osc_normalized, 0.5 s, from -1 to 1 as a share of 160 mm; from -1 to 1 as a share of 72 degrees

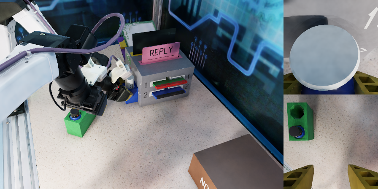R 226 -56 198, 23 25 -94, 75 -67 1, 43. L 410 131 48, 83 -6 -56, -7 -100 0, 46. Camera 160 -514 658, 32 67 -67, 91 -41 3

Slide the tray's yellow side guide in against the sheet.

[0.000, 0.000, 0.000, 0.000, 0.000, 0.000, 0.06, 0.000, -0.002, 0.002, -0.002, -0.010, -0.003, 0.98]
